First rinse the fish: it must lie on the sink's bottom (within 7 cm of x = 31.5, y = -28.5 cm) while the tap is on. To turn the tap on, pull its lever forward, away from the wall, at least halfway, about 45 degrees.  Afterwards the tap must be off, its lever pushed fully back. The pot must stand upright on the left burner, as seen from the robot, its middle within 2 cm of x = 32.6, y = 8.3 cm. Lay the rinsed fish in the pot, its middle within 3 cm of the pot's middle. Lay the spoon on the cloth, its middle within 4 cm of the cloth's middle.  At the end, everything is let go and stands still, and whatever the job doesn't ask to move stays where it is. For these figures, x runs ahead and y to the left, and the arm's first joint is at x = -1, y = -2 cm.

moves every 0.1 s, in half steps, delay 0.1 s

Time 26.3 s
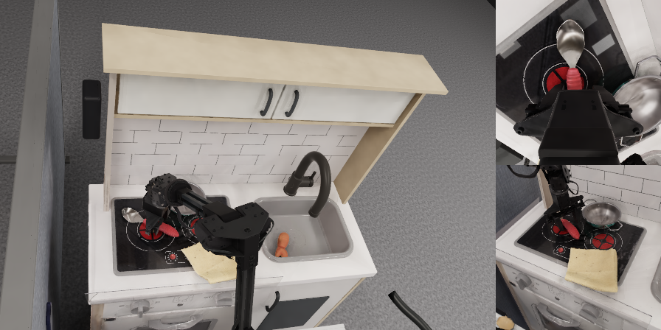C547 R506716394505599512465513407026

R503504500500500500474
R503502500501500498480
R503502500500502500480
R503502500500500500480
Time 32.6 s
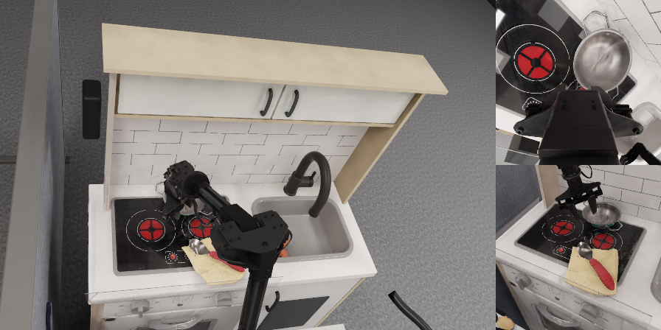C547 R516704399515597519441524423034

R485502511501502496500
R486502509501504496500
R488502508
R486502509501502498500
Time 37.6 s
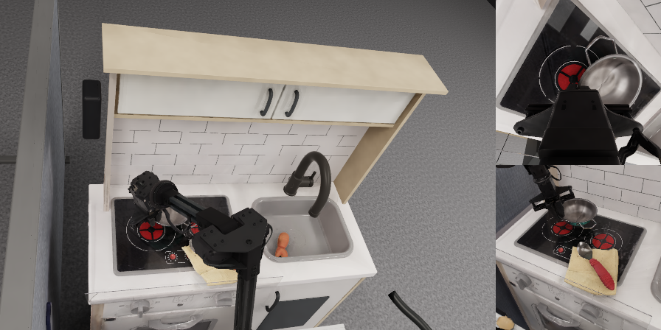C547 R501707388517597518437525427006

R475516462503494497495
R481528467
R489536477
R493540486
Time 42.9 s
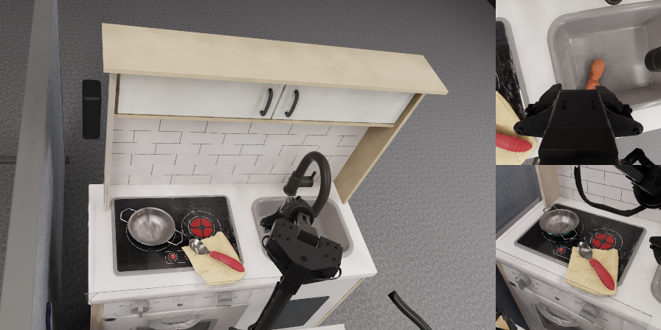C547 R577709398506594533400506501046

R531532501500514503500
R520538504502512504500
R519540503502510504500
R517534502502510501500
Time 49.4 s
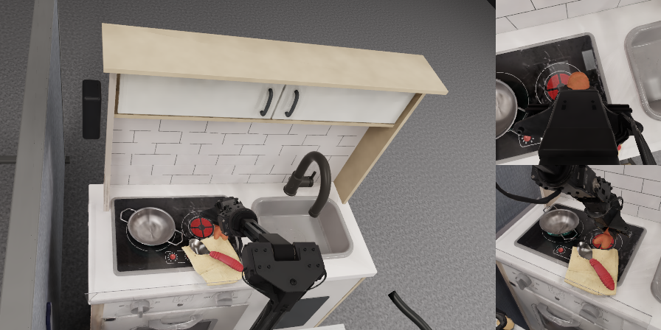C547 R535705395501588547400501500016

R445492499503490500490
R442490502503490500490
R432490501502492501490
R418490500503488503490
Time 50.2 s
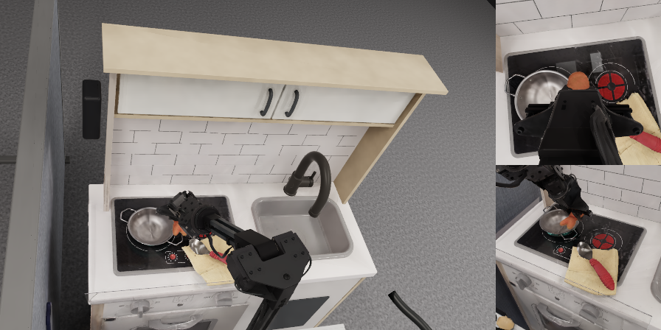C547 R512702394496587549400501490016

R443522498500492500490
R458538503
R472546502
R483544504
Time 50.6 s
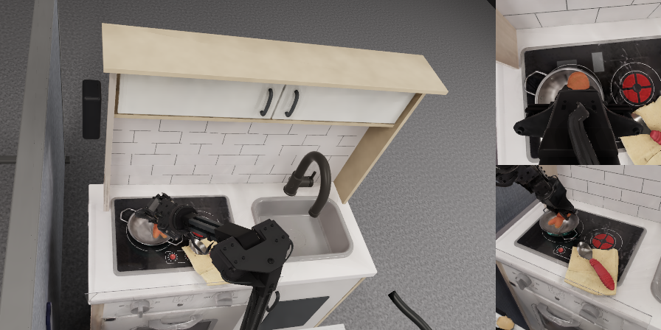C547 R504709393497588548401503489016

R490524505500496503520
R495508503500496503520
R495498503500500503514
R496498502
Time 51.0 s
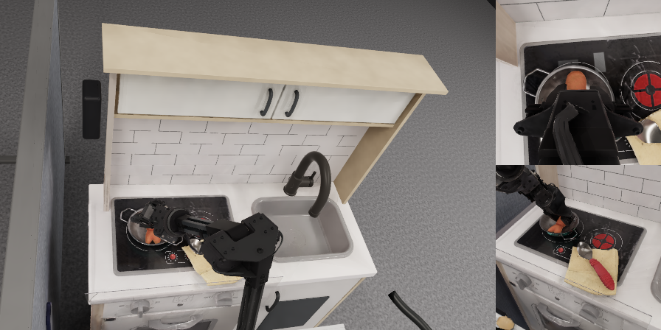C547 R503712394496587548401502488034

R497498503
R496498505
R497498503
R498480496
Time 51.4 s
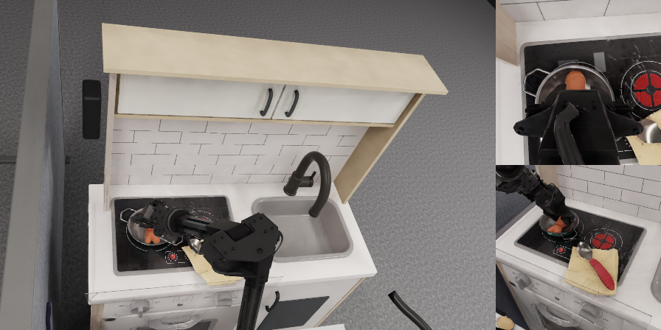C547 R503712394496588548401502487034

R499460492
R505438486503500500521
R504422480504500501521
R508418473503500503511
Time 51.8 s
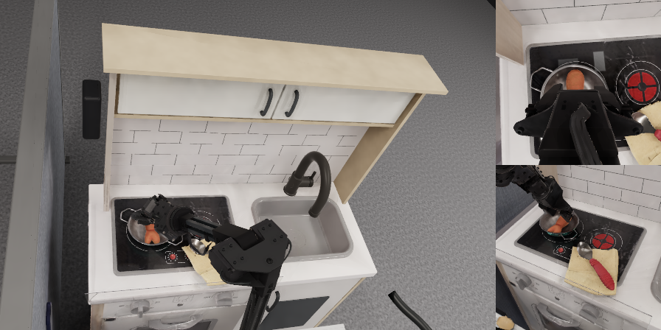C547 R504705392496588548401502487049

R512418471
R509448481
R502480491
R501498496
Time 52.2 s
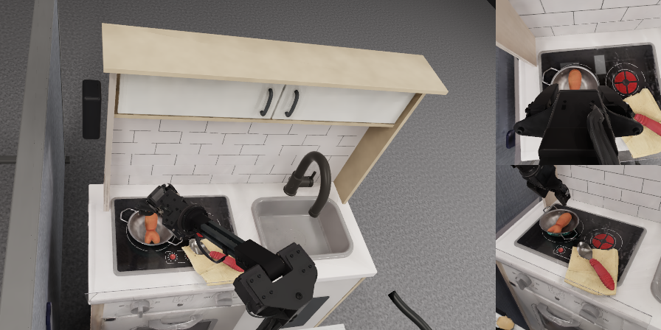C547 R505691388494586550401501487054

R502502494
R504504495
R504504495
R503502497
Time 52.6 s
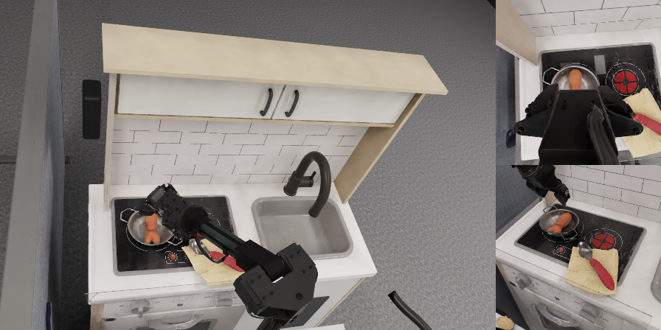C547 R505692388494587550401501487054

hold
hold
hold
hold
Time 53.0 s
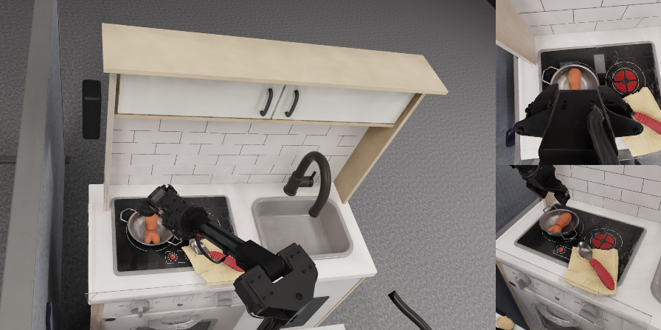C547 R505692388495587549401501487054

hold
hold
hold
hold
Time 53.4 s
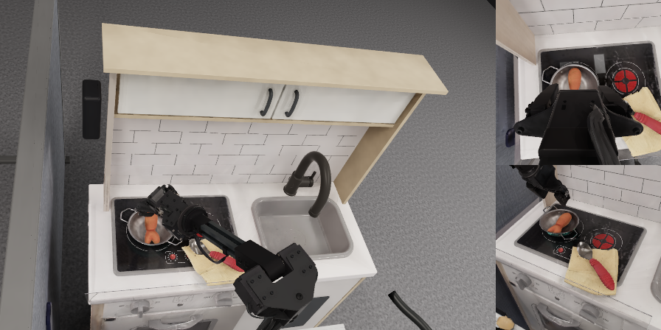C547 R505692388495587549401501487054

hold
hold
hold
hold
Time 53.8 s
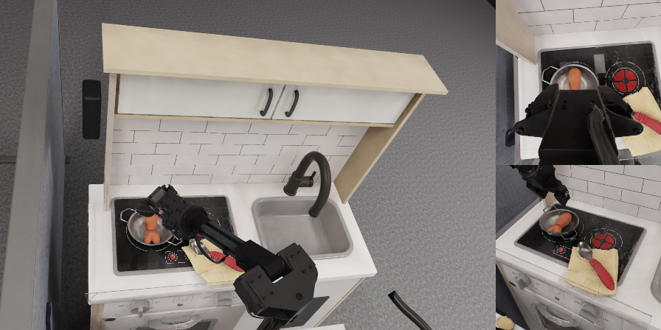C547 R505692388495587549401501487054

done
